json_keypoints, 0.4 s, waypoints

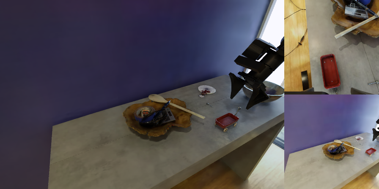R 361 185 121, 15 59 -79, 97 -24 1, 74. Camera 149 768 456, 74 -42 -52, -50 -86 -2
{"arm": {"points": [342.8, 114.3, 215.5, 315.8, 196.8, 120.2, 406.9, 173.8, 120.9]}}

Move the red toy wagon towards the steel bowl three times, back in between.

{"arm": {"points": [343.3, 115.6, 206.3, 312.2, 198.1, 112.3, 403.7, 176.7, 110.3]}}
